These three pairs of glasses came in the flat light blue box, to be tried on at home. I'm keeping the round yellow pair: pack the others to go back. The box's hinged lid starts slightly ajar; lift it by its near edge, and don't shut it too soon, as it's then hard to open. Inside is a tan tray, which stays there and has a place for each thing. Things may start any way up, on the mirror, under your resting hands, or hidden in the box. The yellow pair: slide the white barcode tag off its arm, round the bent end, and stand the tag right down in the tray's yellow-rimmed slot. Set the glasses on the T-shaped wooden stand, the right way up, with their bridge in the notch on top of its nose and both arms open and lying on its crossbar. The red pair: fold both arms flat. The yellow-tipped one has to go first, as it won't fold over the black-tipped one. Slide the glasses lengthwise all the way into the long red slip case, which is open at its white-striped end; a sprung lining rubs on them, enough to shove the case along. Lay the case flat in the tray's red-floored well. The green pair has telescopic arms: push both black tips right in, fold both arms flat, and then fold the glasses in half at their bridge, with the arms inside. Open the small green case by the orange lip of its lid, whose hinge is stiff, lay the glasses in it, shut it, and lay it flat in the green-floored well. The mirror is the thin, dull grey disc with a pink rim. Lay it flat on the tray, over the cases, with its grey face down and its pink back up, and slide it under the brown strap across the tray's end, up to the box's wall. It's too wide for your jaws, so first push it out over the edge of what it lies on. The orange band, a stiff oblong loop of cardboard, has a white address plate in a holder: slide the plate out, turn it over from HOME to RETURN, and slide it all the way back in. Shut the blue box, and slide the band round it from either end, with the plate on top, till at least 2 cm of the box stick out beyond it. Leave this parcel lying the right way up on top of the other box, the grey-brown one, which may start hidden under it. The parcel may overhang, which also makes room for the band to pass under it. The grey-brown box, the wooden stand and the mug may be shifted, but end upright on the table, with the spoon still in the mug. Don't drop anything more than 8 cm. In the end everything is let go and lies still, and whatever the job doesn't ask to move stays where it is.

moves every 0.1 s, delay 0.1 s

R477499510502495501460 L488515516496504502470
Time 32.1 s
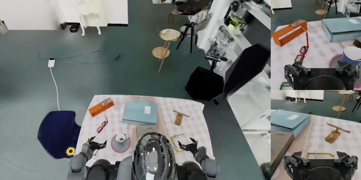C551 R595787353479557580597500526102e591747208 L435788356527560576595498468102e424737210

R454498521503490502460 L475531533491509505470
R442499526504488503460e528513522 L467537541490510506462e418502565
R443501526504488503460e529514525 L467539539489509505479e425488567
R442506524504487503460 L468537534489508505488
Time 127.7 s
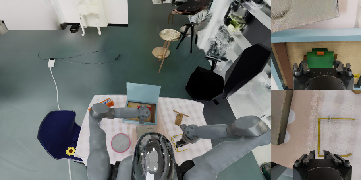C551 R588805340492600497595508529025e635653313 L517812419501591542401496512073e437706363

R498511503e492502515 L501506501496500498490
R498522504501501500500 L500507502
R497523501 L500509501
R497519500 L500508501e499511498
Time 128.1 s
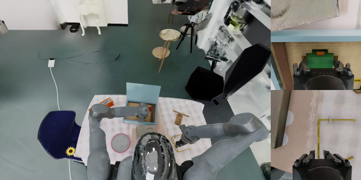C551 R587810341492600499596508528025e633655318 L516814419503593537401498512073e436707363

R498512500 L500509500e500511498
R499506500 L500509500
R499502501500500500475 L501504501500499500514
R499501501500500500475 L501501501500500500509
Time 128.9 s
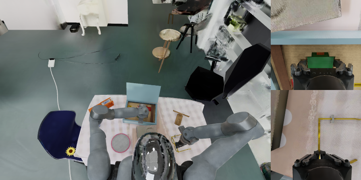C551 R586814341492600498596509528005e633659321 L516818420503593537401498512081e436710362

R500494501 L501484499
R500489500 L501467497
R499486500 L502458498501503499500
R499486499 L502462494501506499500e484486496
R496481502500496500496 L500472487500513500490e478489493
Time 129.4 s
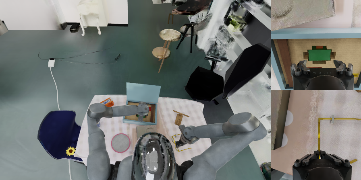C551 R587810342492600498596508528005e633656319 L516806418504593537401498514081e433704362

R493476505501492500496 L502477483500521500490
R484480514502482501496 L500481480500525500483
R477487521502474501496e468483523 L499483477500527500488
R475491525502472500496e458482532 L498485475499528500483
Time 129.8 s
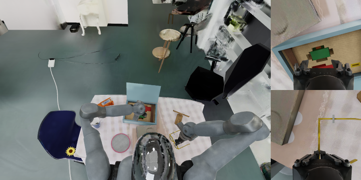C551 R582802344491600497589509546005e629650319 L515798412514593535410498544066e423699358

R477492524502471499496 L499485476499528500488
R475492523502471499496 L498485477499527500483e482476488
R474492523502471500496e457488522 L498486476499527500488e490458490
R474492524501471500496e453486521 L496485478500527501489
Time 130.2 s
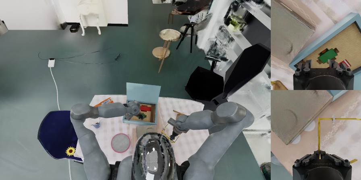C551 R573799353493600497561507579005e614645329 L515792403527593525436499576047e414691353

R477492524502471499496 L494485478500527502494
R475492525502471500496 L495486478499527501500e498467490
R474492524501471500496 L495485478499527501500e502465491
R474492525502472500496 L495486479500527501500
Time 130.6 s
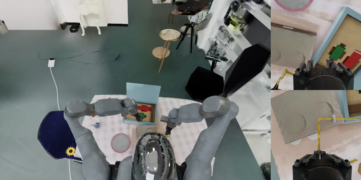C551 R564796362495600495522506597005e599642336 L513786394534593511472499596039e412676350

R474492525502472500496 L497486479500527501500
R474492524502471500496e496510510 L496486479499526501500e511470495
R474492525502471500496e504514510 L497485481500526500500e512472495
R471492524501473502496 L495487485501524501500
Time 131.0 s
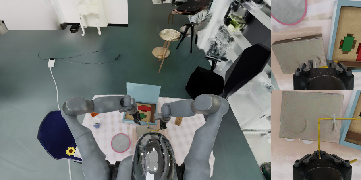C551 R556793372498600496479504598005e592643341 L512780384535594496512499599039e415665347

R472492524502472501496 L496489485500521501500
R474492524502471500496e496513511 L498492490500514501500
R474492524501471500496e504519513 L499495495500508500500
R471492524501473502496 L499497497500504500500
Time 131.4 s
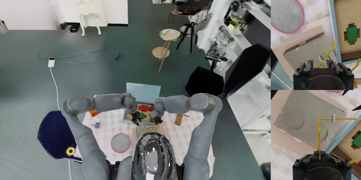C551 R547789382500600497440502580005e588647345 L510776379533594488538499593039e417660346

R472491525502472501496
R476492522502475500496e499518512
R479493519501478500496e508523513
R482496512500486502496
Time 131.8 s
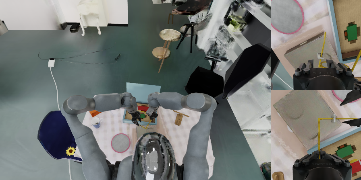C551 R538786393501600498413501550005e587652349 L510776379532594487539499592039e417660346

R489497509501491501496
R496499504500496500496e506509504
R498500501e508509503
hold
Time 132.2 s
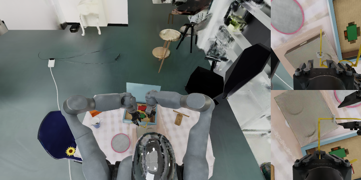C551 R534785396500600499408501540005e588657352 L510776379532594487539499592039e418660346

hold
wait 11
L501510502500499500500
L501519504500498500500
L501521502
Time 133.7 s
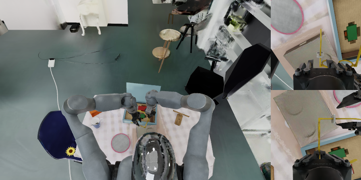C551 R534785396500600498408500540005e589658352 L511778379532594488539499592039e418661347

L503516501
L504509500
L502506500
L501503501500499499461
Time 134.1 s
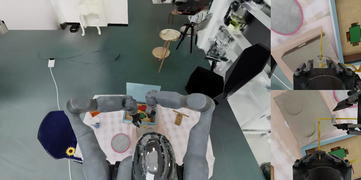C551 R534785396500600498408500540005e589658352 L511783379532594487538499592039e419663349

L500502501500500499461
L500501501500500500474
L500501501499499500477
L500500501499499500477
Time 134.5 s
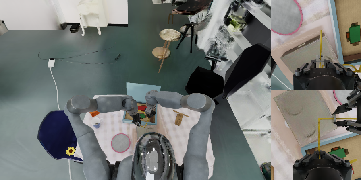C551 R534785396499600498408500540005e589658352 L511784379532594488538499592023e419664349

L500500500500500500477
L494499503499501497490
L488498506498502494490
L480500509496500493490
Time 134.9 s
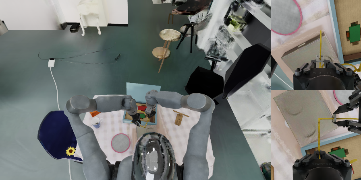C551 R534785396500600498408500540005e589658352 L510783380535593486540499592023e418665349

L479502510496500492490
L477502511496499491490
L477502511496498491490
L482502509495499489490
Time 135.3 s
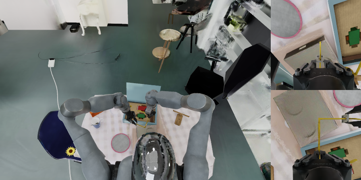C551 R534785396499600498408500540005e589658352 L503783383546587480541499591023e410670345

L488502507494499486490
L491503505495498489490
L492504505497498492490
L496502503497500492490e492519498
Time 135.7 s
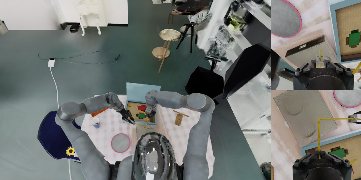C551 R534785396499600498408500540005e589658352 L498784385559577474540500592023e404678344

L495504504496499492490
L491507505497499494490
L487509507499499497490
L488508506
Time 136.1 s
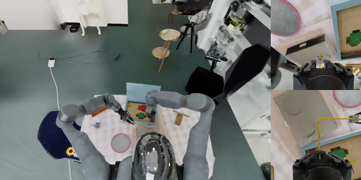C551 R534785396499600498408500540005e589658352 L496786386566570471541500591023e402684344

L493505504
L494505503499499498490
L493505503
L493505504
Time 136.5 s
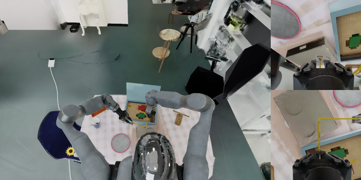C551 R534785396499600498408500540005e589658352 L494788387567568471540500592023e402686344

L494504503
L494504503500500498490
L494504503
L494504504
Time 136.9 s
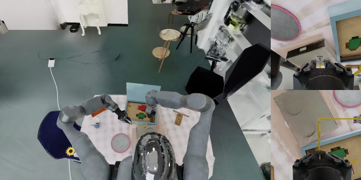C551 R534785396499600498408500540005e589658352 L492789388568567470541499591023e402688344

L497502503
hold
hold
hold
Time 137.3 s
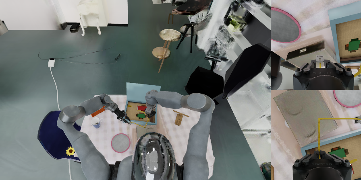C551 R534785396499600498408500540005e590657351 L491790389568567470541499591023e401688344

R512490497 L493499511498492501490
R523480493500502500496 L486498521497485503490
R536486497501512500496e539498486 L488497529497478506490
R541499500500520500496e542509489 L497496531496473507490
R544508501499525501496 L502497528496473507490
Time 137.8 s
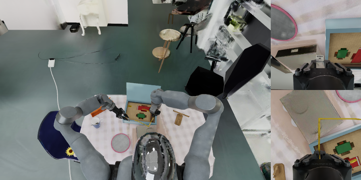C551 R545780395500600500414500551005e599656347 L487789398569571486515506599023e399687341

R545511502499527501496 L501500526496473507490
R548513504499527500496 L502502526496473507490e493500493
R548513505500528500496 L502503526495473507490e496503497
R548513506500528500496e535520487 L503504526495473507490
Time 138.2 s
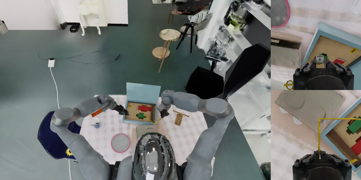C551 R564784395499600499440500580005e613660342 L487790411562578509472511595023e396684338

R548513505500528500496e535523486 L502506526496474507490
R545512506500528501496 L504507525496474507490
R545511507500528501496 L503509526495473507490
R549512507500528500496 L503509526495474507490
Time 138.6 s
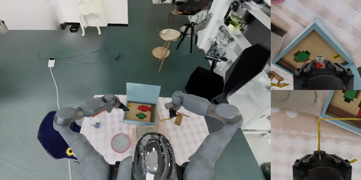C551 R583789397499600500478500598005e625667336 L487793424545585527434512574023e399686341

R549513506500528500496 L501510528496474508490
R548512507500528500496e521519487 L500512530496473508490e536499529
R547512507500527500496e518518488 L500514530496473508490e543499531
R538512506500523501496 L497513530497475508490
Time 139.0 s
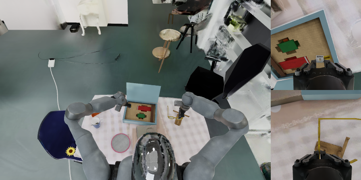C551 R602794399500600500519500598005e633673331 L488797434523591534409507541023e411688351

R533511506500519500496 L497513527497478507490
R520515503500512500496 L497510520498485505490
R508518503501505500496 L498505515499490503490
R500515501 L496502508500495501490
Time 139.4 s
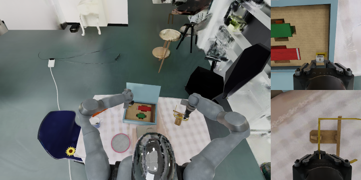C551 R613800400500600500541500591005e636677329 L488802443505594534401500515023e425690359

R499510500e493496507 L499501503
R498504501e493493506 Le503495501
Le503495501
R500499502
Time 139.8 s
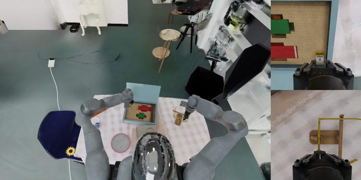C551 R613803400500600500542500591005e634678331 L487803444504594535401500512023e427690360

R499499502 L501498500
hold
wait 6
R499506500 L501503500
R499511500499500501496 L501505500
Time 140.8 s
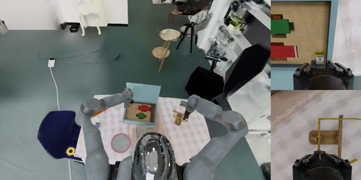C551 R613803401500600501542500591005e634678331 L487802444504594535401500512023e428689360

R499512498 L500507499
R499509499 L499508499
R498508500e493496506 L500509499
R499508499e491494507 L500510500e506501503
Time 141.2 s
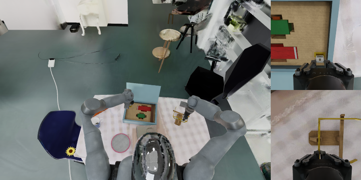C551 R612807400498600500542501591005e633679333 L487804444504594535401500512023e428690360

R503504499 L500510500e507500503
R502501500 L499507500
L500506500
Re494492504 L500507500
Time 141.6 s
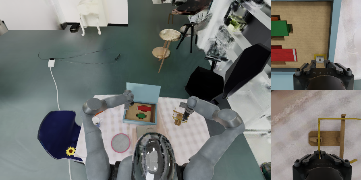C551 R613809400499600500542501591005e631678335 L487807444504594535401500512023e430690361

Re492491505 L500508500
L500508500
L500505500
L500503500
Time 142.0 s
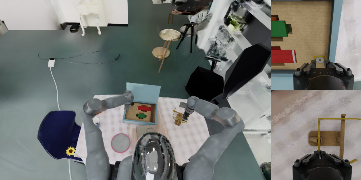C551 R613809400499600500542501591005e629676336 L487810444504594535401500512023e430691361

hold
hold
hold
hold
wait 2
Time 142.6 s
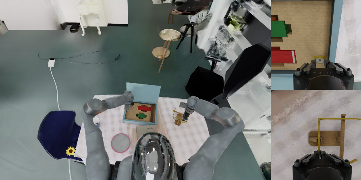C551 R613809400499600499542501591005e629676336 L487810444504594535401500512023e430692361

hold
R500500500500500500514 L500500499500500501514
R500500500500500500512 L500500500500500501509
R500500500500500500509 L500500500500500500507
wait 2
